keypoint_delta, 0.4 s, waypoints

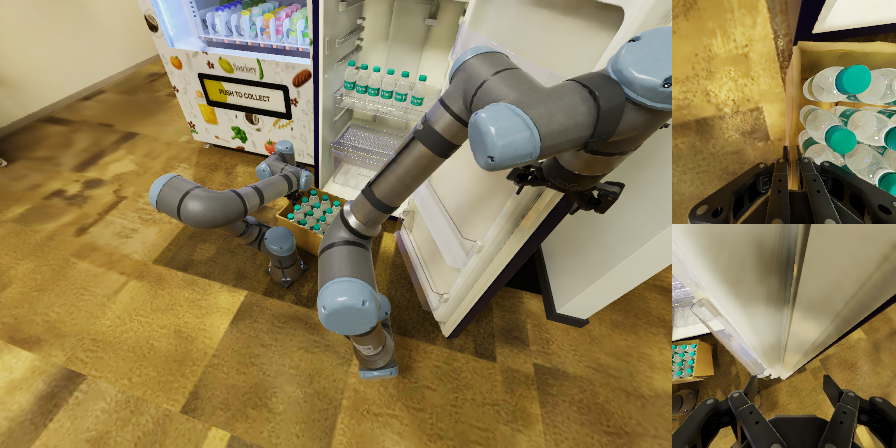R 395 368 392, 31 88 36, 77 -2 -63, 88. L -211 950 995, 0 100 -1, 87 0 -49, 12. Camera 1095, 0 74 67, 100 0 0

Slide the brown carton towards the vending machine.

L350494577491501507511501494
